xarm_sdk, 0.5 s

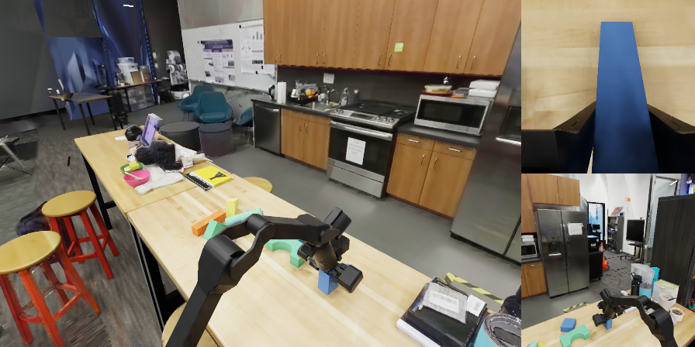R 502 -171 46, 40 -15 -90, -34 -94 1, 32. Camera -104 -313 665, 77 48 -43, 52 -86 -3
arm.set_servo_cartesian([501.5, -170.7, 46.1, 179.7, -25.6, -19.6])
arm.set_gripper_position(316)

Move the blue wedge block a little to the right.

arm.set_servo_cartesian([506.3, -172.7, 32.1, 180.0, -25.8, -19.4])
arm.set_gripper_position(0)
